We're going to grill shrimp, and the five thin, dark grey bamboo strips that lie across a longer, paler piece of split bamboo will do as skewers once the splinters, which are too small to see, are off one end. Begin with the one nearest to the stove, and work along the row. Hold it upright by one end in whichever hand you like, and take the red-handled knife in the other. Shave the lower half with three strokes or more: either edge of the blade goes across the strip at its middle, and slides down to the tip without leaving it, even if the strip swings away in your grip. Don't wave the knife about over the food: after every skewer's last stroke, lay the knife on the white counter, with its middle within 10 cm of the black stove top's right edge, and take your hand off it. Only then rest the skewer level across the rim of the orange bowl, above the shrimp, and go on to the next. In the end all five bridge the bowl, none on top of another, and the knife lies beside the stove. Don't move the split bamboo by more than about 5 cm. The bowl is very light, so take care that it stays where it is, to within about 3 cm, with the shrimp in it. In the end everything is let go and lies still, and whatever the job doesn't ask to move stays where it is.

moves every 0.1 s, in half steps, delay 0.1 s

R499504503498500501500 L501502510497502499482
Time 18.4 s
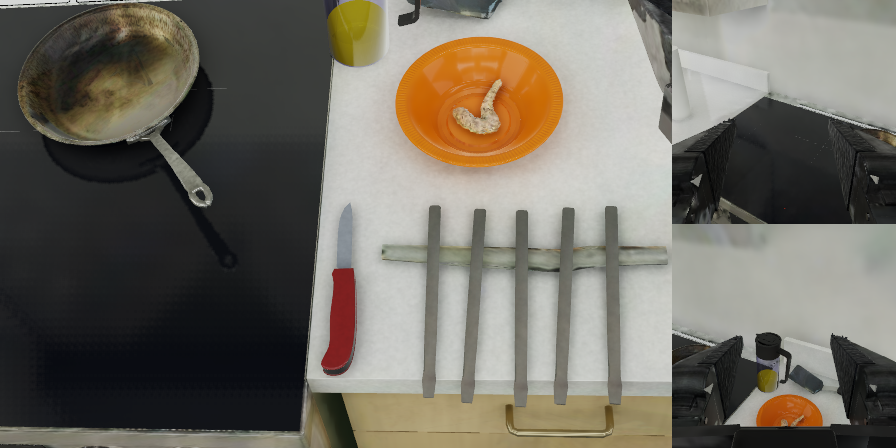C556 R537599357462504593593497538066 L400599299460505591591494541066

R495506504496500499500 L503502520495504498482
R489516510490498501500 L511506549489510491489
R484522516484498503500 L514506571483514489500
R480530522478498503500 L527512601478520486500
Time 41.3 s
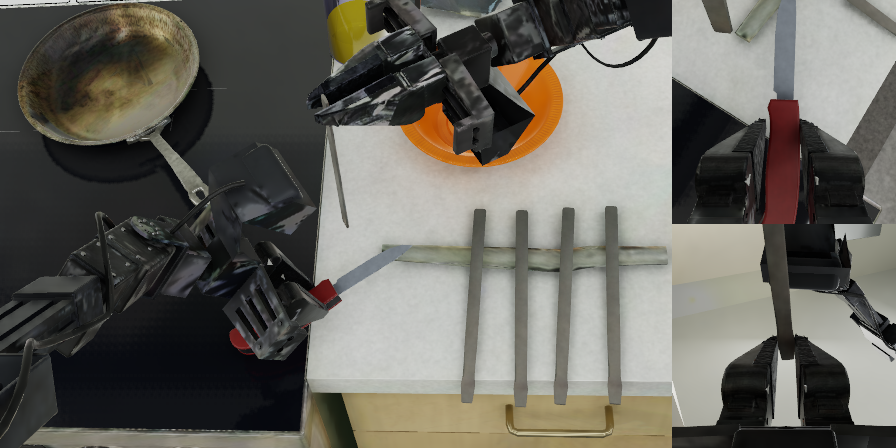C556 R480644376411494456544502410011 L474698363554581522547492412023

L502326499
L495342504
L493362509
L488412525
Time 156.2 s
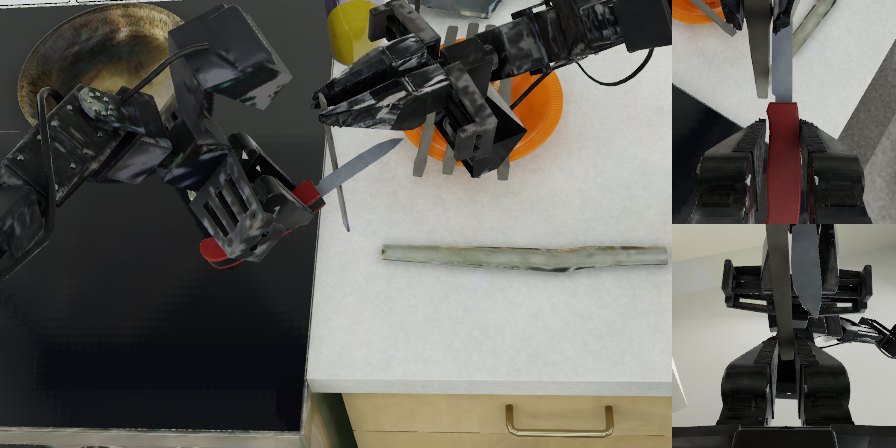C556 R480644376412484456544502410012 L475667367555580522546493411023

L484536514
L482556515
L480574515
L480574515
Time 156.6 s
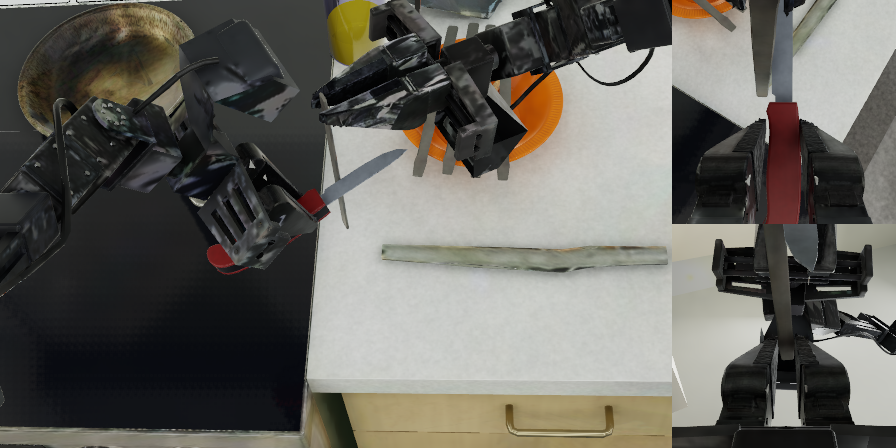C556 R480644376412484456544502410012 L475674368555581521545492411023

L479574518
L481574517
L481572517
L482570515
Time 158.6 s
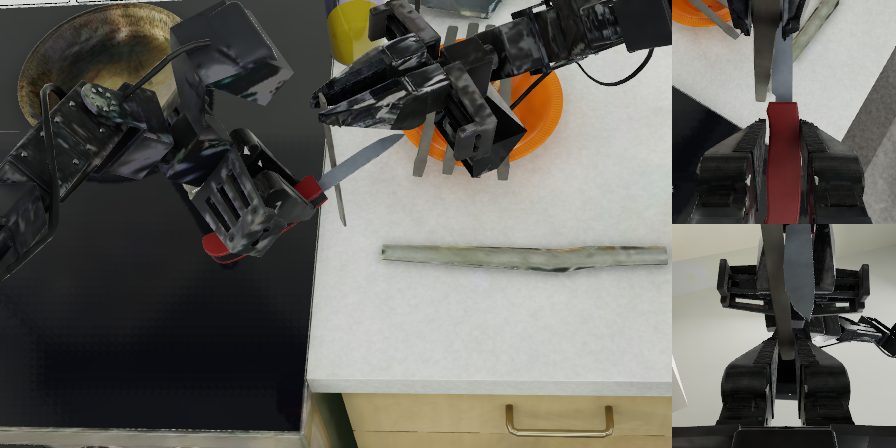C556 R480644376412484456544502410012 L475668368556580522546493411023

L478572516
L478576516
L481576517
L481576517
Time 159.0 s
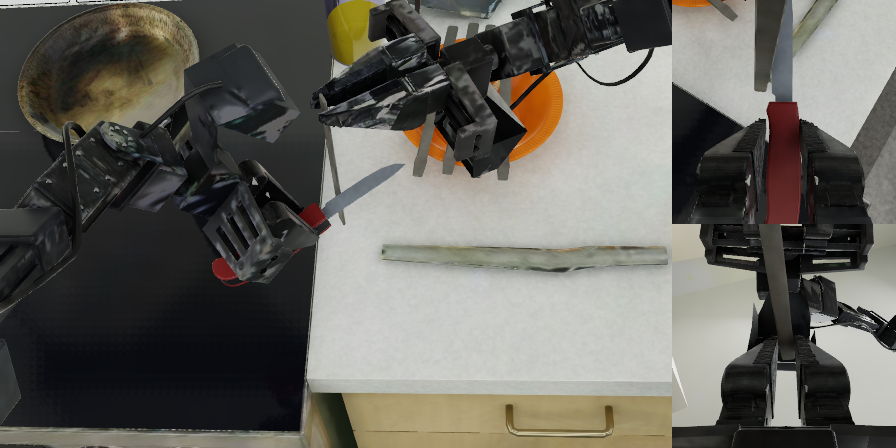C556 R480644376412485456544502410012 L474681369556580522546493411023

L481570517
L483568517
L482564515
L482562515
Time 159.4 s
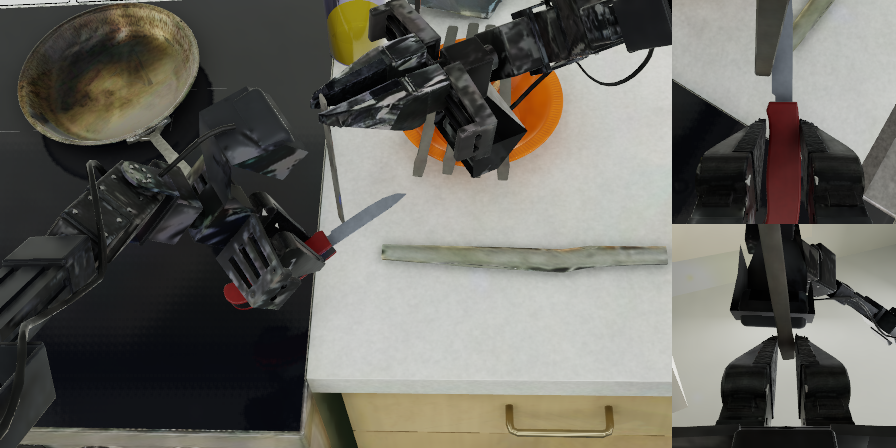C556 R480644376412485456544502410012 L474694371556580522546493411023

L500536477
L519516438
L518452443
L518386473
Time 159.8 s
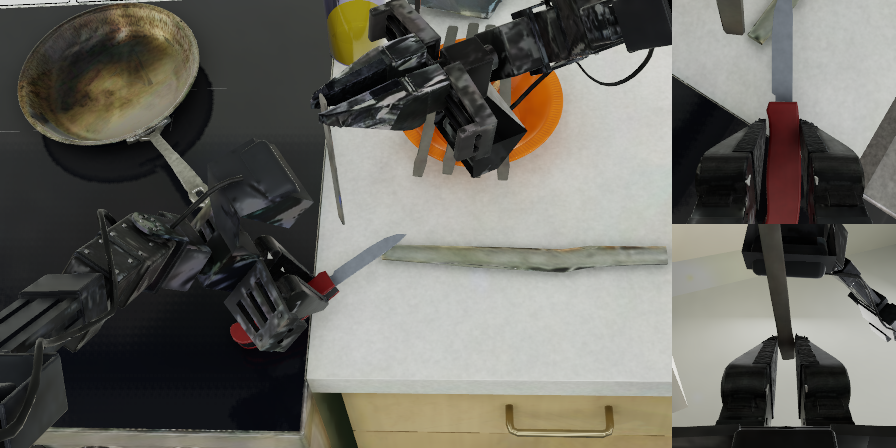C556 R480644376412485456544502410012 L473703365555581522547492412023

L509340495
L499328503
L496344499
L499362496
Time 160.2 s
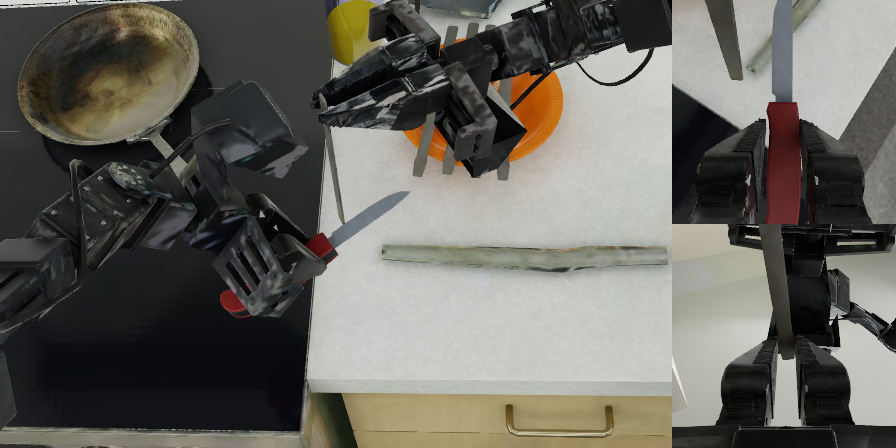C556 R480644376412485456544502410012 L475680364555580523548492413023

L499414496
L501452497
L500474500
L499478503
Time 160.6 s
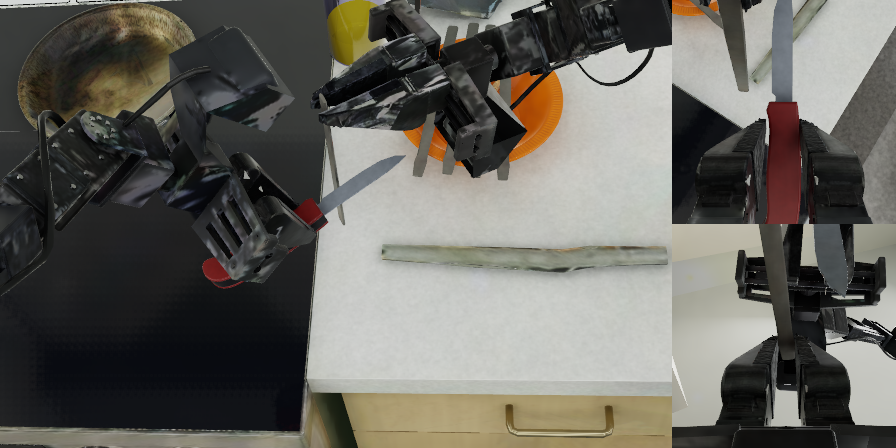C556 R480644376412484456545502410012 L475669363555580522547492412023

L499478503
L499478503
L500484500
L500492500
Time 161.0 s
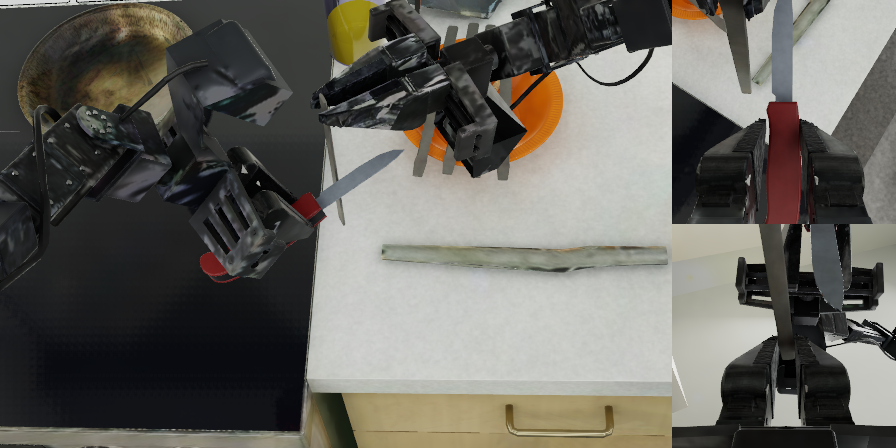C556 R480644376412484456545502410012 L475666364555580524547494412023

hold
hold
hold
L495500510
L488502521
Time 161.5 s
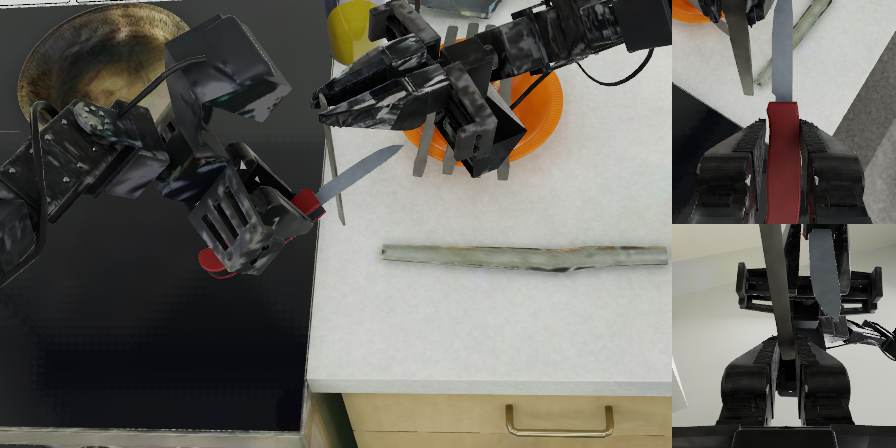C556 R480644376412484456545502410012 L475666364555580524547494412023

L482500534
L476510536
L477526525
L478538516
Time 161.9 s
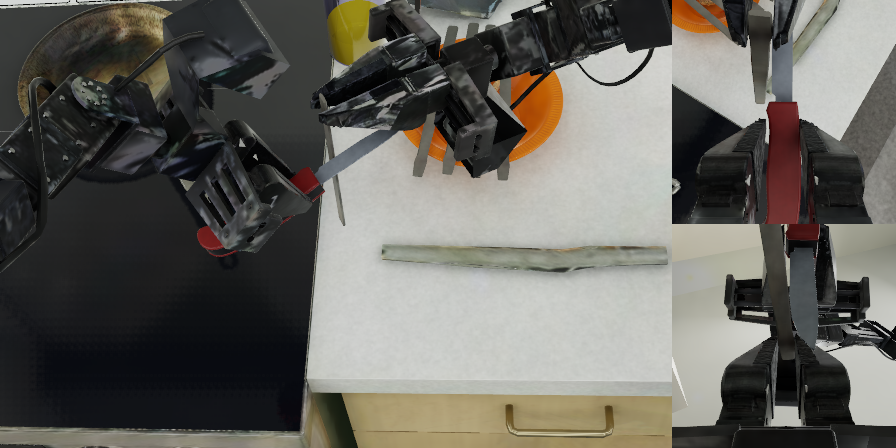C556 R480644376412484456544502410012 L475664367555580523545495411023

L478560516
L477578519
L477592519
L477594519
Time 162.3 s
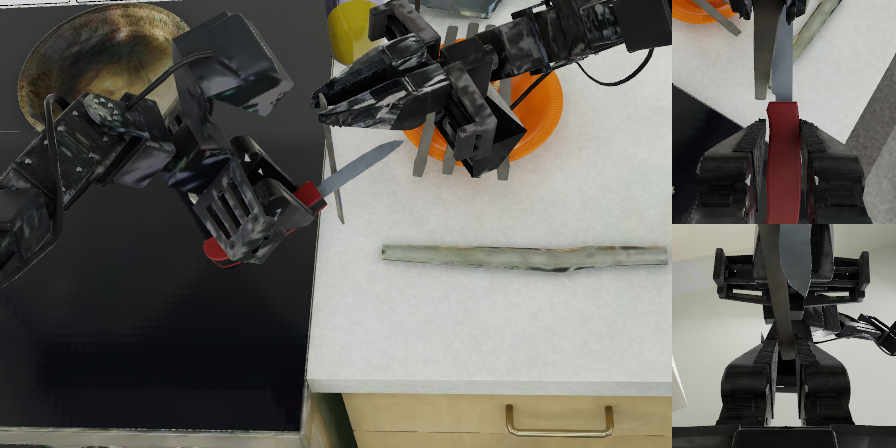C556 R480644376412484456544503410012 L474673369555580523545494411023

L475594519
L475594519
L475590519
L474588517
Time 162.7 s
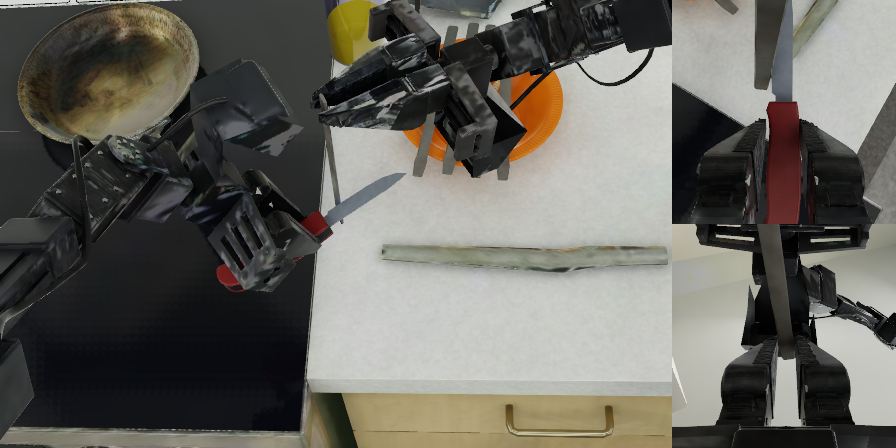C556 R480644376412484456544503410012 L474686370556580522545494411023

L474582517
L474578517
L479562507
L484546497
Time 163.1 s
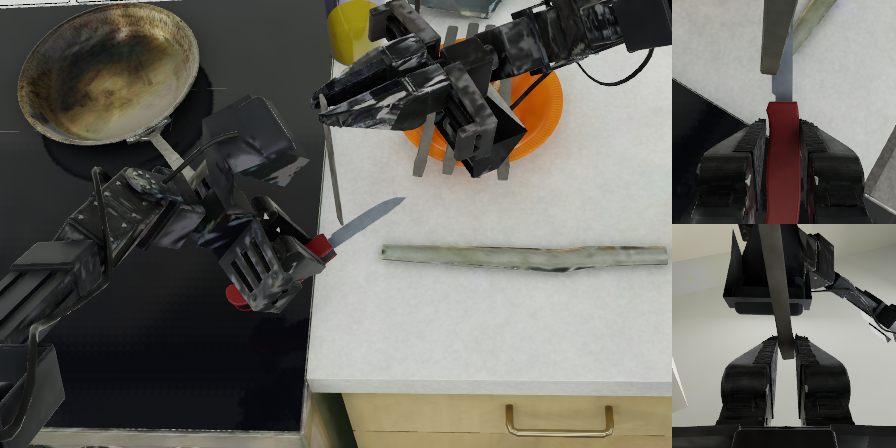C556 R480644376412484456545502411012 L473698372555580523546494411023

R515498507502500499490 L490530495
R532498514503498497490 L489526493
R566496532515492488490 L493524492494492502490
R596492551526490483490 L493524492492486503490
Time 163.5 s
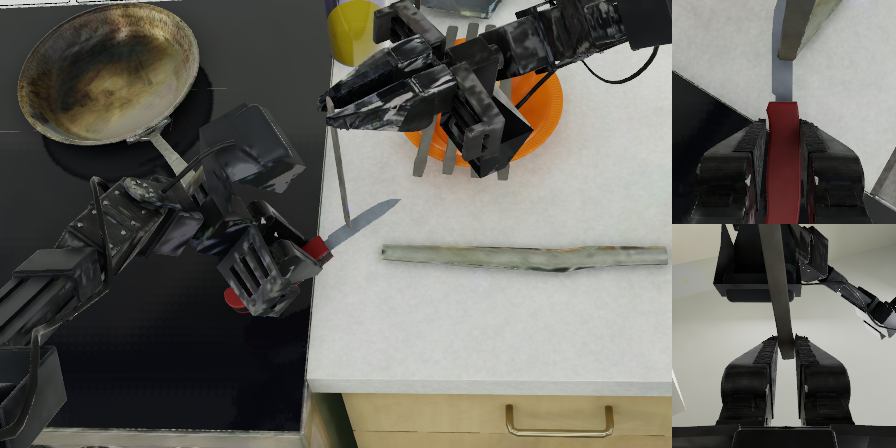C556 R484645377413488452548502412012 L472699373555580525548495412023

R599498554540484474490 L501520496491470505490
R589504549548480468490 L511512500489458506490
R567512536553474465490 L518502509491452510490
R552516527555472464490 L522494514493450509490
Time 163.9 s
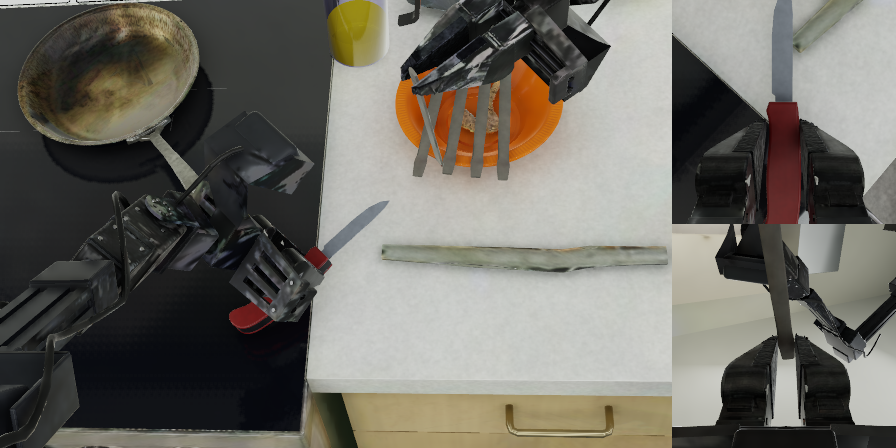C556 R498647384418511444557510419012 L472702373547583530565490425023

R542522524555472464490 L519496517495448510490
R539526527557472463490 L516498516495448510490
R537530527558472465490 L514504516496450512490
R533536527560472464490 L513506519494452513490
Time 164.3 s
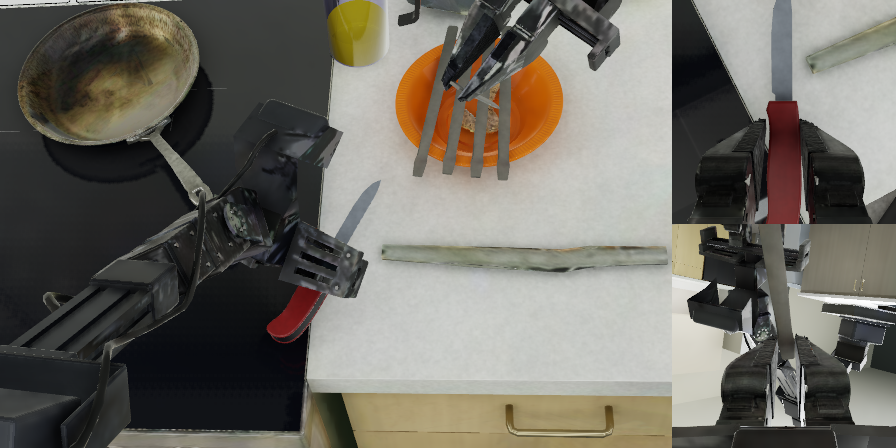C556 R507656386438548439576517437012 L477703374529588538590489458023

R531540527560472464490 L514518523496456514490
R531542529560472464490 L512542515494460515490
R534550531557472463490 L506554506494472513490
R536558532555470462490 L502550506497482510490
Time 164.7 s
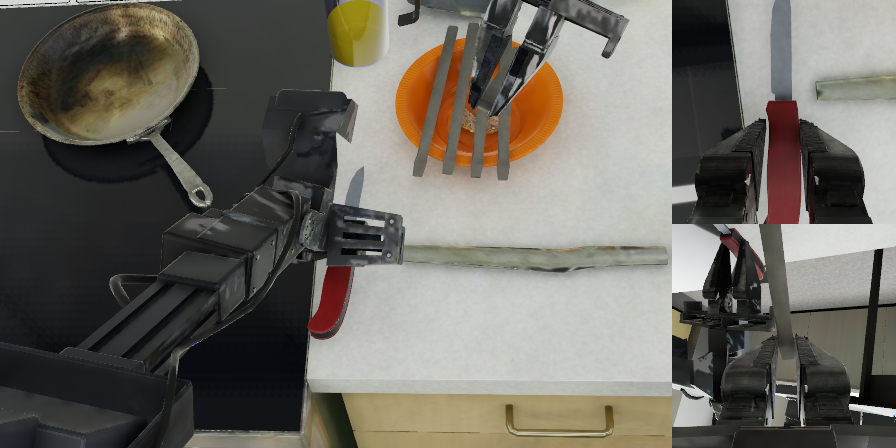C556 R512665388458574448587517454012 L481704377514590541598492484023

R537568534555470462490 L498542505498490507490
R537574538555470464490 L495538504499496504490
R535584539552472467490 L497528503
R533590539549474470490 L498522501
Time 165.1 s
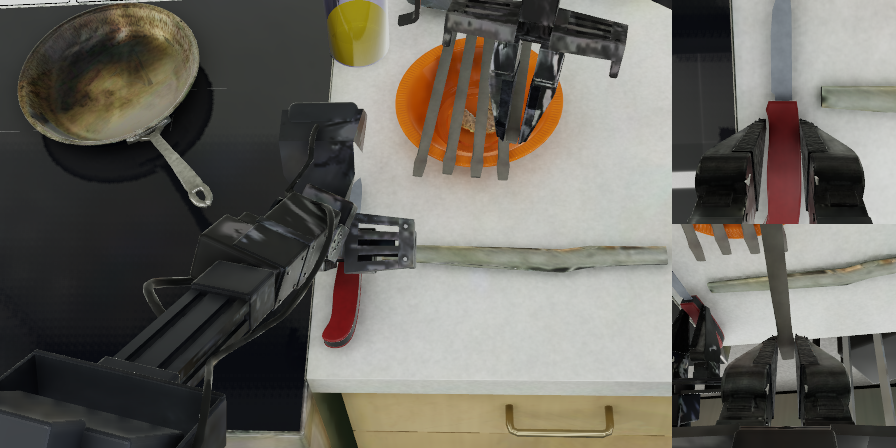C556 R518683392488595470597505475012 L481710378509591541599494491023

R526574531537480479490 L498518501
R518562521523486486490 L499514503
R510538511510494492490 L498516501
R505520507505498496490 L498516501
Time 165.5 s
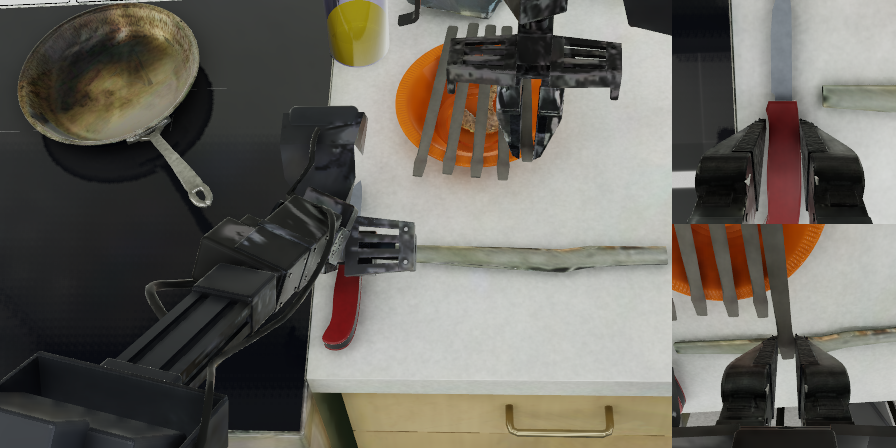C556 R522693396499599485599499484012 L481711378509591541599495490023

R501508504 L499510503
R501506502 L498506501
R501506502 L497504499
R501504504 L497504499
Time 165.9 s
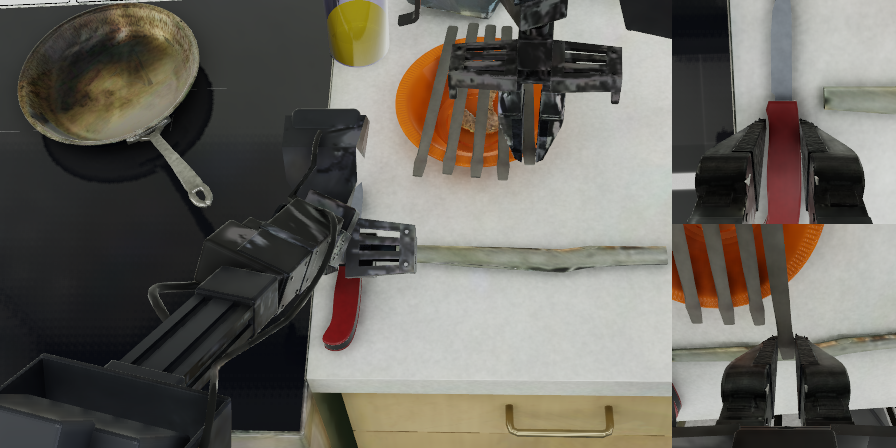C556 R522694396499599486599499484012 L481711378509591541599495490023

R499504503 L499504498
L499504498
hold
hold
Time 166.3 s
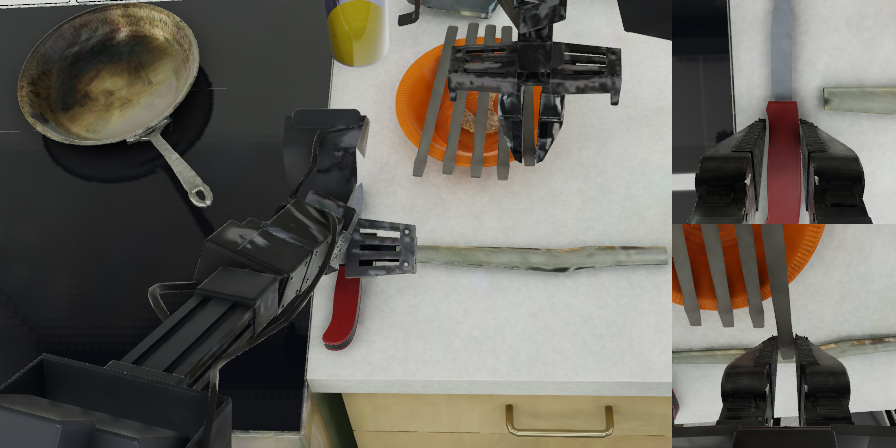C556 R522695396500599486599498485012 L481711378509591541599495490023

hold
hold
L497504499
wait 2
L499504496
L499504496
L499504496498500501520
L499502498498500501520
L499502498498500501516
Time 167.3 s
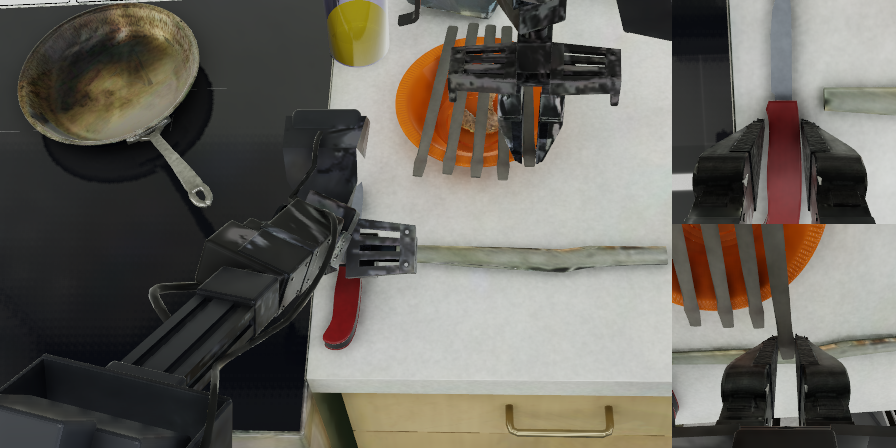C556 R522695396500599486599498485012 L481712379509591541599495490032

hold
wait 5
L499488498
L499478498
R504510505502498499490 L499448490
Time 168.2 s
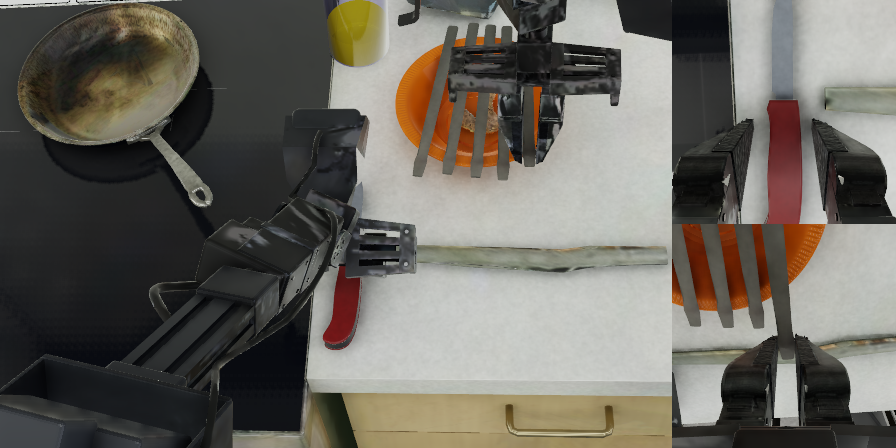C556 R522695396500599486599498485012 L481712378508591541599495490041

R506518511504496501490 L498420482
R508528510 L502404487
R507532508 L506406492506500498500
R508526506 L508432497506500498500
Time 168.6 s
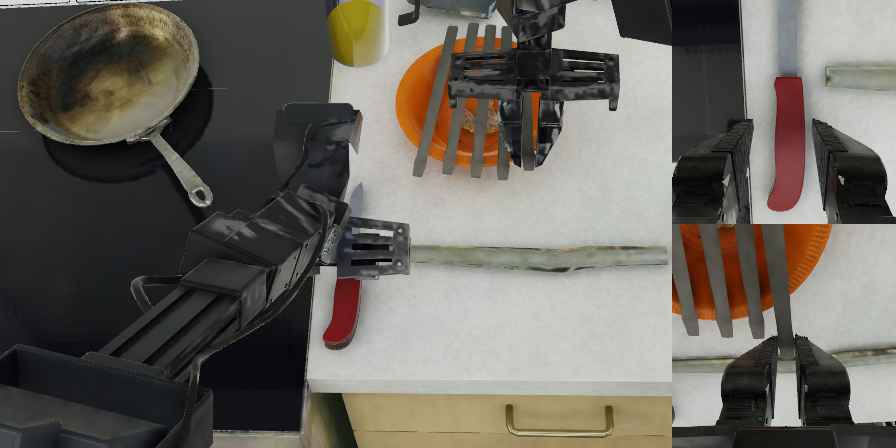C556 R522698397500599488599499486012 L480705374508592538599496490041

R508518504 L505454502506500498500
R508508504 L504468505
R508504504 L505468509
R508502504 L506466513506498498500
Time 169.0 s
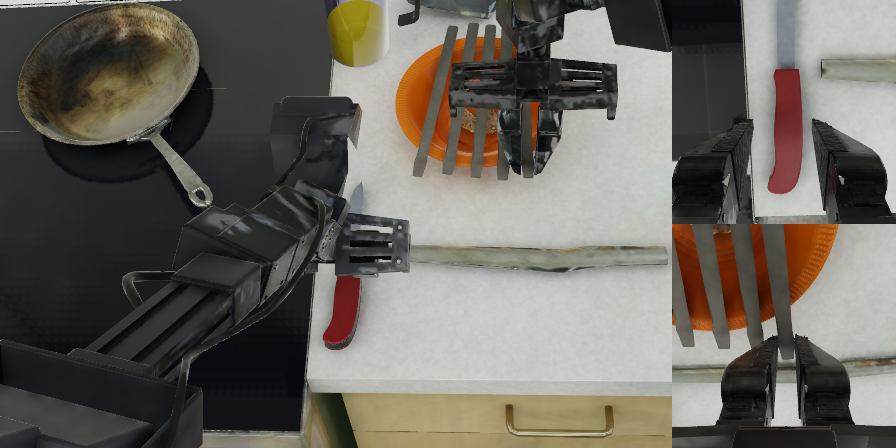C556 R522701397500599488599499487012 L480702373508592538599496490041

R508502504 L506466511506498498500
R505500502 L505472509
L504484505
L501494502
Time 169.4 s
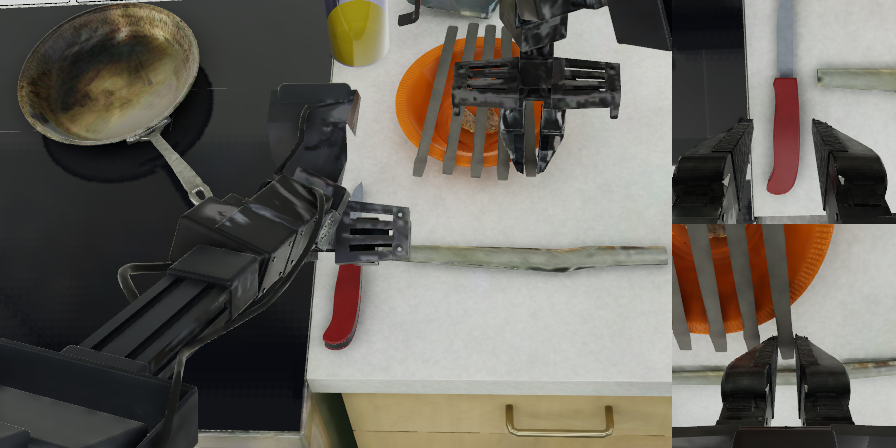C556 R523701397500599488599499486012 L480698374508591540599495491041

hold
hold
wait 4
R500500500502498499514 L500492500500500500519
R500500500502498499508 L500484500500500500519
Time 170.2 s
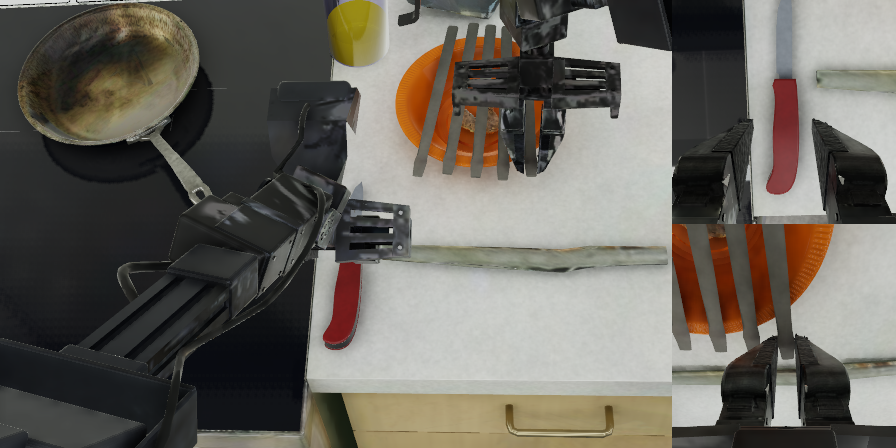C556 R523701397500599488599499486012 L480698374508591541599495491046

R502500499500500500505 L502462499502500499511
L501444497503502501500
R504488499 L505424496506502500500
R503478497 L507414495508500499500
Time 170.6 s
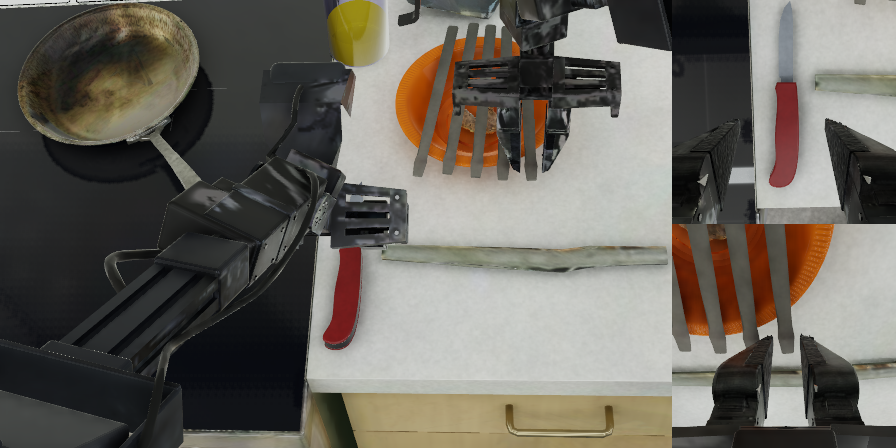C556 R523701398500599489599498487020 L480690374508590542599495491060

R515448499 L510410492513500500500
R525416504 L510410492515500499500
R544390512 L512414487519502500500
R562384513 L515412488523502498500
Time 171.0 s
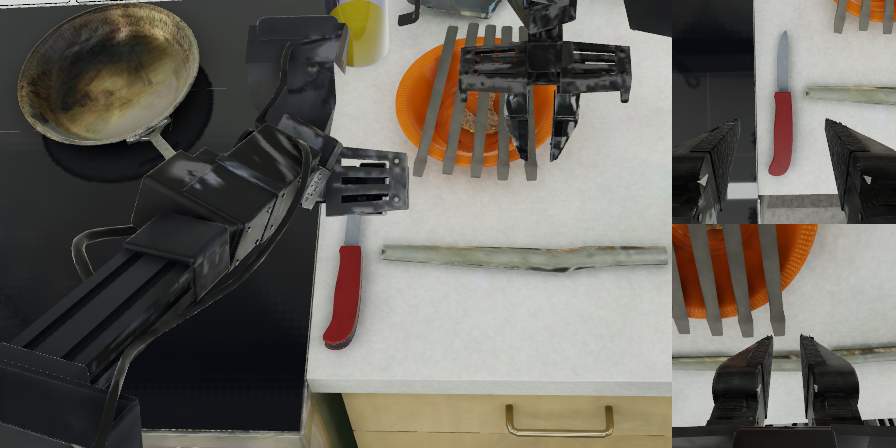C556 R525694397500599487599498487020 L482674374509586550599495491060

R583390514 L519412487529504498500
R593398512 L521414486532504500500
R604410513 L520426485532504500500
R608418511 L520438485530504500500
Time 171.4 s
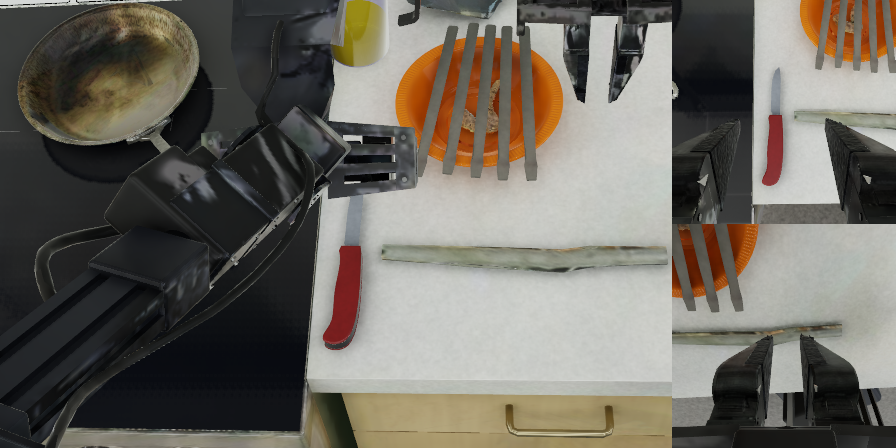C556 R539677400500599487599499488020 L484657372511576564599494491060

R603430511 L515462488522504503500
R595438511 L508480493515506506500
R568452512 L503498497506504506500
R545460514 L499506498
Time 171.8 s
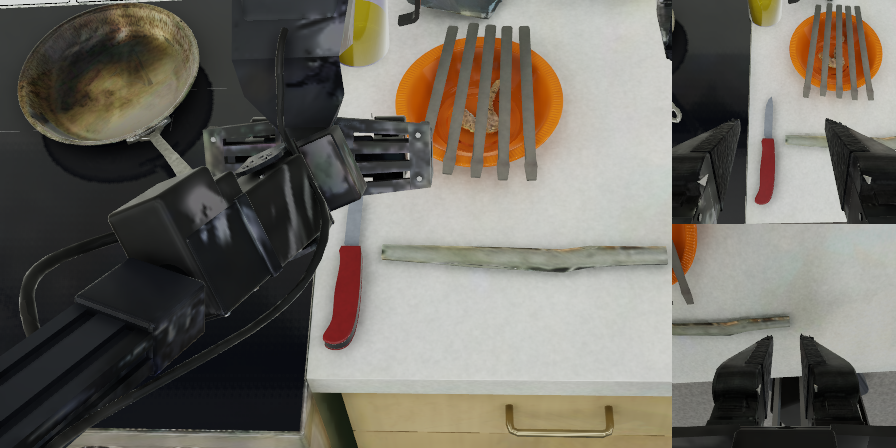C556 R556668401499599486599499487020 L487649370512566574599494489060

R519470512 L499512498
R504476511506500500500 L499514498
R500478511506500500500 L499512498
R500478511506500500500 L499512498
